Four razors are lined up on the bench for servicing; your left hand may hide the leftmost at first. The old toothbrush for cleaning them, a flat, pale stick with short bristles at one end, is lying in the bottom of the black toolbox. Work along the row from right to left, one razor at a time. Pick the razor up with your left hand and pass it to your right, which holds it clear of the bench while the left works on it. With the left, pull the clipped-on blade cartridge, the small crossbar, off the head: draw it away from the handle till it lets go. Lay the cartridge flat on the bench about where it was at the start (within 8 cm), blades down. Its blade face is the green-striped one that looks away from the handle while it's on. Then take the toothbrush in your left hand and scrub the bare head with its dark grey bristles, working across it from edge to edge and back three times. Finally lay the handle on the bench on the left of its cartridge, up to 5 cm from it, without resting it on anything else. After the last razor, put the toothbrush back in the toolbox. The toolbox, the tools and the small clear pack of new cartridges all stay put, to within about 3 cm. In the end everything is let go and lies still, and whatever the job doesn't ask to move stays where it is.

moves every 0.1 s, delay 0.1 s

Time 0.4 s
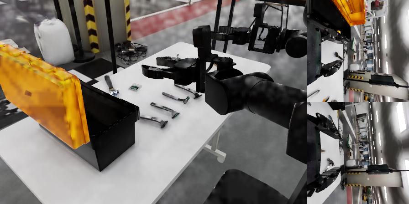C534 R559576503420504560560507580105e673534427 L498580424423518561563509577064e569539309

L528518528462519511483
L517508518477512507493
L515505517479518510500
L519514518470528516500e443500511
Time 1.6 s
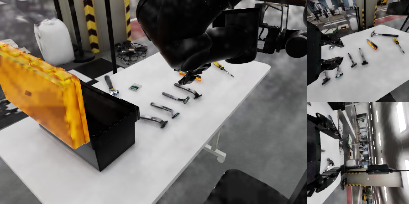C534 R559576503420504560560507580105e673534427 L525601446470577556520562425043e509527348

L515519521478543515500
L518518526482546510500
L515519524483543507500
L516517526485542506500
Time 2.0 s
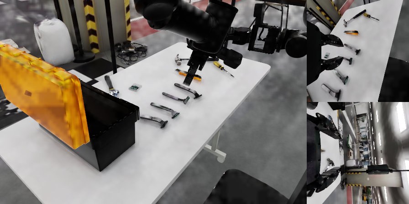C534 R559576503420504560560507580105e673534427 L535610454488590543457534417043e500512367

L509512519490530505500
L501507513494517504500e510495520
L499505504497508502500e505503506
L499501503
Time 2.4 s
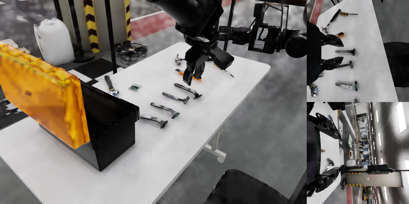C534 R559576503420504560560507580105e673534427 L540615461498594533426521436043e503504381

hold
hold
L501507503500500500489
L501513505500500500489
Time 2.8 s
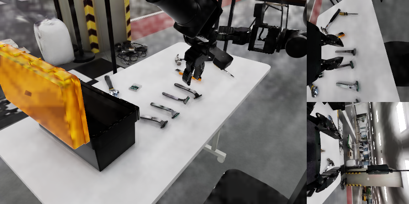C534 R559576503420504560560507580105e673534427 L539615461498594533425521437042e504505382

L500525507500500500492
L499535509e522526506
L499532507e522527503
L501524506
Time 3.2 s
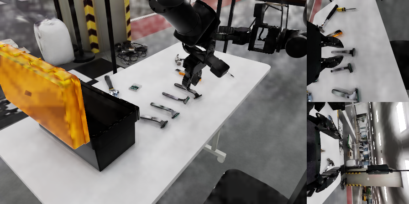C534 R559576503420504560560507580105e673534427 L539625465498594533425521437033e509511384

L501513505
L500507502
L499504500500500500467
L500502499500501500467e503509494
